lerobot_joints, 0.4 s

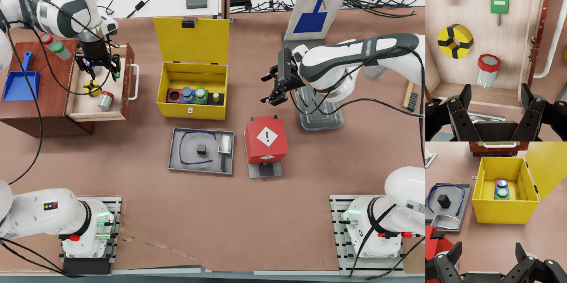R joints -41 31 76 -138 44 170 -102, 455 -149 171, 7 70 -71, 99 -10 0, 88. L joints 11 8 -25 -114 8 103 -20, 488 434 247, -25 15 -96, 2 -99 -16, 70. Camera -39 5 1038, 32 4 -95, -1 -100 -5
{"right_j1.pos": -41.0, "right_j2.pos": 30.6, "right_j3.pos": 75.9, "right_j4.pos": -138.4, "right_j5.pos": 44.1, "right_j6.pos": 170.1, "right_j7.pos": -101.6, "right_grip.pos": 100, "left_j1.pos": 11.2, "left_j2.pos": 8.4, "left_j3.pos": -24.8, "left_j4.pos": -114.1, "left_j5.pos": 7.9, "left_j6.pos": 103.1, "left_j7.pos": -20.3, "left_grip.pos": 79}

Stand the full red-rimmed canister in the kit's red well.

{"right_j1.pos": -41.0, "right_j2.pos": 30.6, "right_j3.pos": 75.9, "right_j4.pos": -138.4, "right_j5.pos": 44.1, "right_j6.pos": 170.1, "right_j7.pos": -101.6, "right_grip.pos": 99, "left_j1.pos": 16.0, "left_j2.pos": 3.5, "left_j3.pos": -21.6, "left_j4.pos": -120.3, "left_j5.pos": 2.9, "left_j6.pos": 105.5, "left_j7.pos": -9.1, "left_grip.pos": 79}
